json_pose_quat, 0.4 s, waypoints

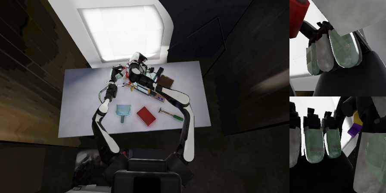R 561 28 285, 1 0 -100, -96 -29 -1, 17, tips 45 98 72, 49 55 76, 24 79 11, 36 79 -5, 51 78 -21. L 629 178 154, 39 -66 65, 92 27 -27, 17, tips 21 -97 66, 22 -52 69, 16 -78 7, 32 -76 -5, 50 -74 -17. Camera 6 18 1191, 35 0 -94, 1 -100 1
{"right": {"position": [0.561, 0.028, 0.285], "rotation": [0.002, -0.802, 0.597, -0.006], "gripper": 0.017, "thumb": [0.045, 0.098, 0.072], "index": [0.049, 0.055, 0.076], "middle": [0.024, 0.079, 0.011], "ring": [0.036, 0.079, -0.005], "little": [0.051, 0.078, -0.021]}, "left": {"position": [0.629, 0.178, 0.154], "rotation": [0.694, 0.139, 0.396, -0.586], "gripper": 0.017, "thumb": [0.021, -0.097, 0.066], "index": [0.022, -0.052, 0.069], "middle": [0.016, -0.078, 0.007], "ring": [0.032, -0.076, -0.005], "little": [0.050, -0.074, -0.017]}}

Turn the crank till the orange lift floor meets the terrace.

{"right": {"position": [0.539, 0.043, 0.282], "rotation": [0.002, -0.804, 0.595, 0.003], "gripper": 0.000}, "left": {"position": [0.630, 0.177, 0.157], "rotation": [0.695, 0.133, 0.391, -0.589], "gripper": 0.000}}
